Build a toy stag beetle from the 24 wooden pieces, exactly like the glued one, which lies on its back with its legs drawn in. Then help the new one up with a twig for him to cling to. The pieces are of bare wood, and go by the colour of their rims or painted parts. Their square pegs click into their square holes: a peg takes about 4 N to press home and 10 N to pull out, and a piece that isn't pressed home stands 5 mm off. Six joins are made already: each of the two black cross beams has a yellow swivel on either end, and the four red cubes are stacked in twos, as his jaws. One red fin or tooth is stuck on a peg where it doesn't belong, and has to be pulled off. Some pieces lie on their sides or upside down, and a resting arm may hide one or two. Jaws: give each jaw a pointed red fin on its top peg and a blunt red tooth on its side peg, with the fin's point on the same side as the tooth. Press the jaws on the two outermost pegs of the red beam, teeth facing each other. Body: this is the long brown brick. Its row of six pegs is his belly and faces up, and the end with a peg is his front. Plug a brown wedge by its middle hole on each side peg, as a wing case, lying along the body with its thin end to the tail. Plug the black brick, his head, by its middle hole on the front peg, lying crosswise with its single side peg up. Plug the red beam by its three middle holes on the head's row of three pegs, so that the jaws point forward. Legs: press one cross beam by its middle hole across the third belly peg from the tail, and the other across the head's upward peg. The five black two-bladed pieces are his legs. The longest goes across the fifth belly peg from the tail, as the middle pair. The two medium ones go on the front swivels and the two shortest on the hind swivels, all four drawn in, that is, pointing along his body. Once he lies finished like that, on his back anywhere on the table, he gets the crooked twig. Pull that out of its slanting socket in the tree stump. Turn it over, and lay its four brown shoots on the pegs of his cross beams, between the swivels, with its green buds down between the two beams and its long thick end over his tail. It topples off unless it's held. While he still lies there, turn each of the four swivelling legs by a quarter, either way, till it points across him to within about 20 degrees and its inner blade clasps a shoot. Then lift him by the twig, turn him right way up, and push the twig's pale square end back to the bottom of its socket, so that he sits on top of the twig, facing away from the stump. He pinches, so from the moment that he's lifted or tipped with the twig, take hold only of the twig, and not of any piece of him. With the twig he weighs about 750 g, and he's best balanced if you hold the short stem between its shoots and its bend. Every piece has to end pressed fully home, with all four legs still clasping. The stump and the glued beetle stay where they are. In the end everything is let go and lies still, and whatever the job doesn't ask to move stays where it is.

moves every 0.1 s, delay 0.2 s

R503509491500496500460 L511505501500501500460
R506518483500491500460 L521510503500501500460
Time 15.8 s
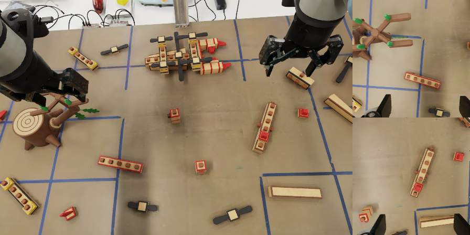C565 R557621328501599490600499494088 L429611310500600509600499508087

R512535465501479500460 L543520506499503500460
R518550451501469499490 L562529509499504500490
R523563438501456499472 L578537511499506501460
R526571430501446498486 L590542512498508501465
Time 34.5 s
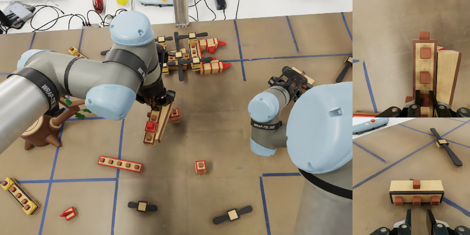C565 R597690366560556558569500428022 L473657328500600499598500482014

R515516515
R510511510
R506507506
R503504504
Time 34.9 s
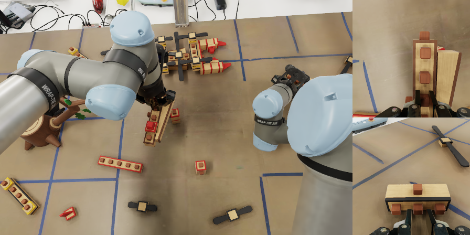C565 R601694370560556558569500428022 L473656328500600499598500482014

R502503502
R501502501
hold
hold
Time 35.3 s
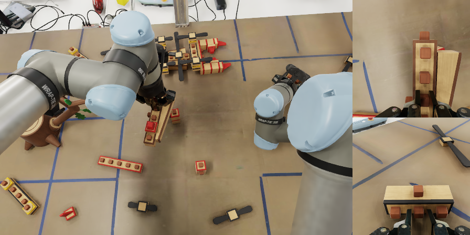C565 R602695371560556558569500428022 L473656328500600499598500482014

hold
hold
R499499500500501500478
R499499500500501500478
R499499500500501500478
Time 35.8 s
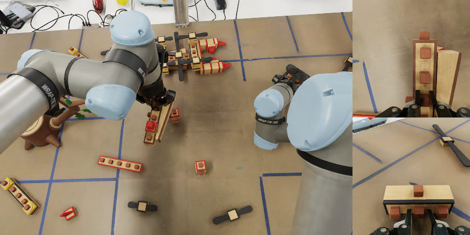C565 R602696371560556558569500428022 L473656328500600499598500482014

hold
R499499500500500500488
R500499500500499500488
R500499500500499500488
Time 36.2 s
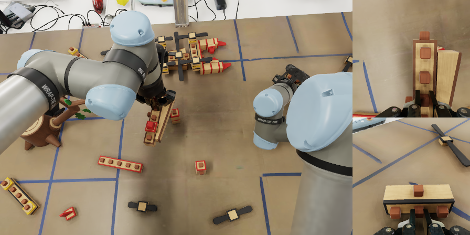C565 R602696371560556557569500427013 L473656328500600499598500482014

hold
hold
hold
hold
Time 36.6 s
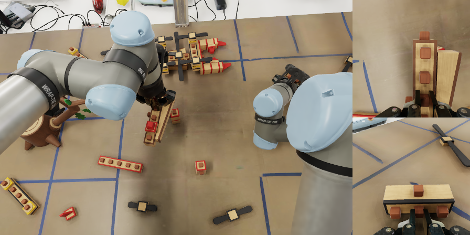C565 R602695371560556557569500428013 L473656328500600499598500482014

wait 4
R500491500 L511500507500507499490
R500482500 L521500514499514498490
R492468496499490501490 L538502525498529495490
R484456492498480503490 L552504533497542493490
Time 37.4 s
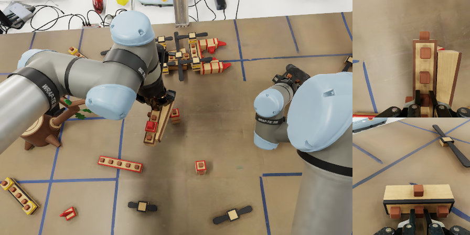C565 R602694371560556558570500428013 L474657329500600499598499480014

R471456485495464504490 L560506538498554490490
R460458479493451505490 L564508540498562488490
R453464475491441505490 L564510540500566486490
R450468473490435505490 L563512539501568485490
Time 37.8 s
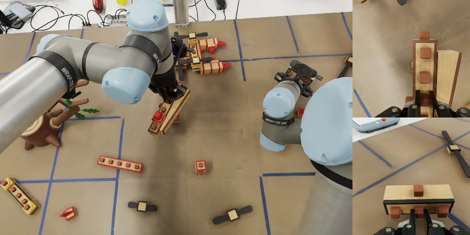C565 R598685369546559566582500443013 L486658337506600496584493447014

R449471472490432504490 L562513538502569484490
R449472471489431503490 L562515538504569483490
R450473470489431501490 L562518538505568482490
R451472469490431500490 L563521538507568481490
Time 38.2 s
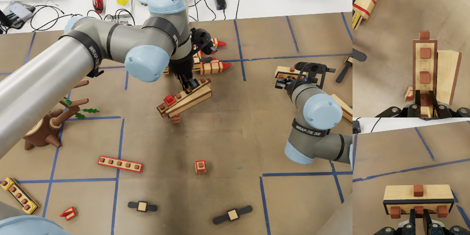C565 R586678363505568573600500494013 L501660347515598490541485410014

R451472469490431498490 L560524537507562481490
R451470469491432497490 L557527535508556482490
R452470469492437496490 L549527530507544485490
R454471470494442496490 L541525525506535488490
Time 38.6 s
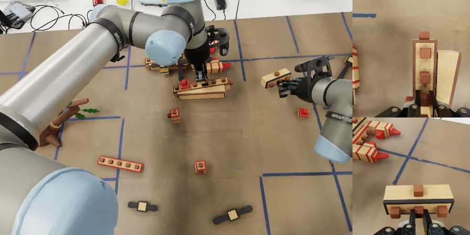C565 R575673356467575557587501550013 L516665356523596485485488402014

R459474472495452496490 L528519517504523492490
R462477475496461497490 L518512510502514496490
R473483482498473498490 L510507505501507498490
R482488488499483499490 L505503502500504499490
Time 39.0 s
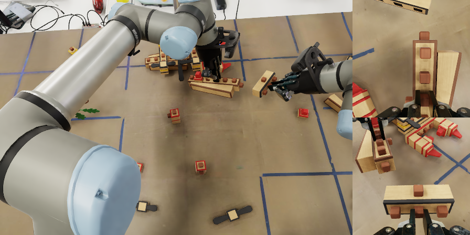C565 R565667349449579533556502583013 L525671361528594483459495409014

R490493494499491499490 L503502501
R495496497500496499490
R497498499
R498499499
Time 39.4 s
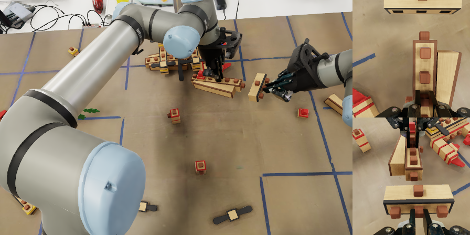C565 R561664346446580525544503590013 L526672362528594482456496410014

hold
hold
hold
hold
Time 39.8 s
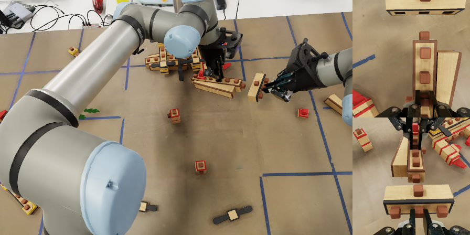C565 R560663346446581524543502590013 L526672362528594481455496411014

hold
R497502501
R494504502498501500490
R491505504
R489506504498502500490
R489506506
R489506506
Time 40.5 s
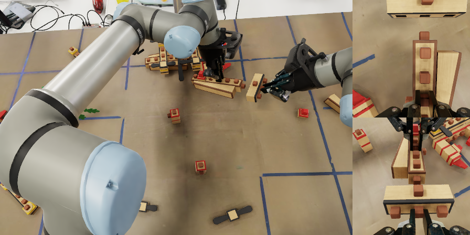C565 R558664347446581524544503590013 L526672362528594481456495410014

R491505505
R493504504
R495503503
R496502503
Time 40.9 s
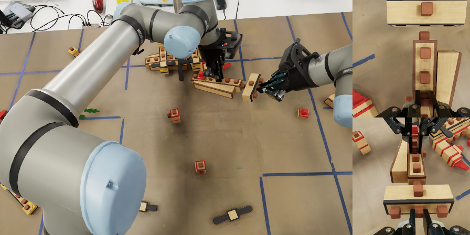C565 R556665348446581524545503589013 L526672362528594481456495410014

R497502503
R497502503
R497502502
R497501502
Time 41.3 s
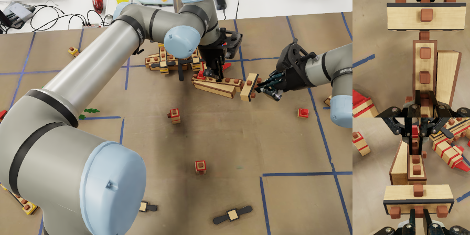C565 R555666348446581524545503589013 L526672362528594482456496410014

R498501502
R499501501
hold
hold
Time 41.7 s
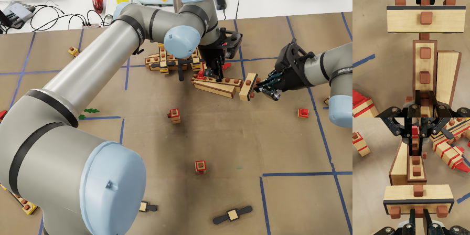C565 R554666348446581524545503589013 L526672362528594482456496411014

hold
R499501501
R498501501
R496502502
R495502502
R494502503
R494502503
R495502502
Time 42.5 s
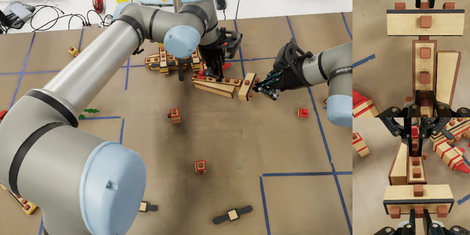C565 R553667349446581524545503589013 L526672362528594482456496410014

R497501502
R498500501
hold
hold
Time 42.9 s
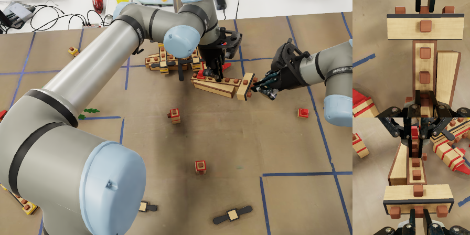C565 R552667350446581524545503589013 L526672362528594482456496410014

hold
R500499500500500501514
R501499500500500501509
R501499500500500501509
R501499500500500501509
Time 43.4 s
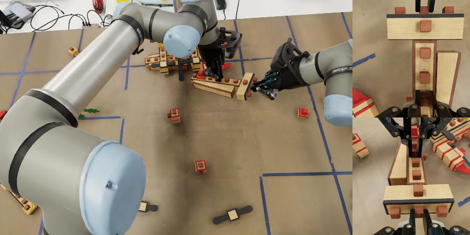C565 R552667350447581524545504589013 L526672362528594482456496410014

R505493498
R508487496
R516474492500501500500 L504502496499493502490
R524462488500503500500 L508505492498487504490
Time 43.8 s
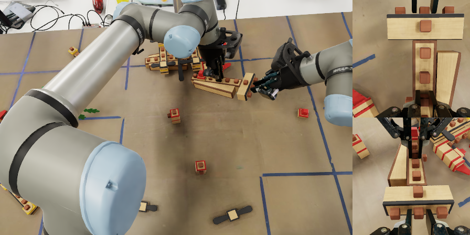C565 R553667349446581524545504589021 L526672362528594482456496410014

R535447480501510501500 L515509486496473508490
R544435472502516501500 L520512481494462512490
R549427463503524502500 L523513478492451515490
R552423456503530503500 L525514476492443517490
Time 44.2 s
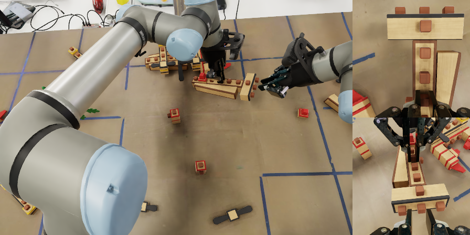C565 R561655345447580528551504586021 L529674359526595484474491404014

R542433441504535503500 L525514476492439517490
R531444429505539503500 L524514477493436517490
R506482429505541503500 L524514477494434516490
R486517434506543502500 L523514478495434516490
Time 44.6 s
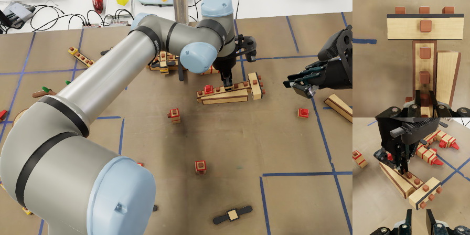C565 R571639335454578541569503572021 L535677354520597487517484403014

R470551448506543502500 L523515478496433515490
R461572460507543502500 L523516477497433514490
R457583470507540501500 L524518476498433513490
R455587477507538501500 L524518476500434512490
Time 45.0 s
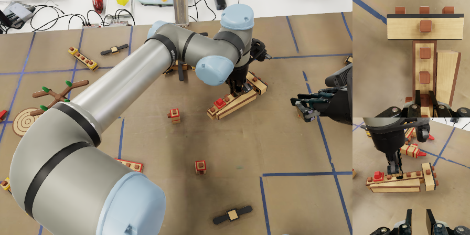C565 R568644321471576558590501543021 L540679349512599492567486428014

R458582482506533501500 L524518477501440511490
R460578484506529501500 L523517478501446509490
R465566487505523500500 L520516480502457507490
R471554488504517500500 L518513483502466505490
